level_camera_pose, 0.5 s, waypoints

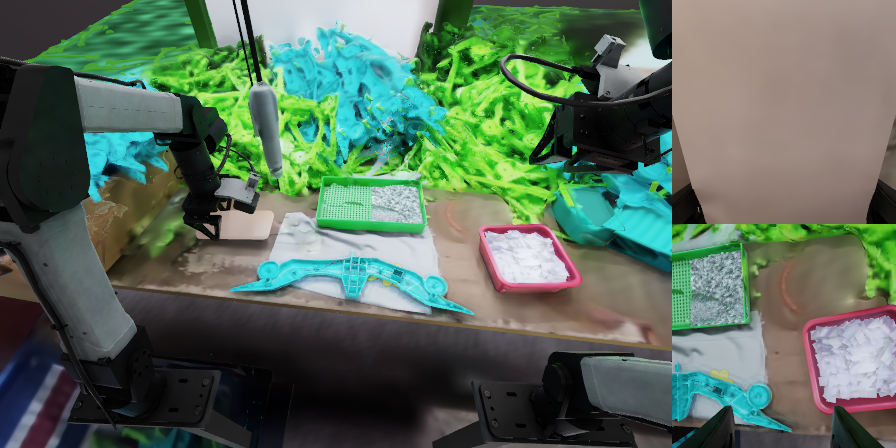R 297 272 342, -11 88 46, 97 19 -14, 48. L -254 502 433, 2 100 -7, -3 -7 -100, 78. Camera 553, -1 76 64, 100 1 0
R574568335489588546597519486048 L436625358502600493497493400078

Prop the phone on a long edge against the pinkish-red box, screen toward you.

R552572332474580554586545475048 L459614326529592473529465411066
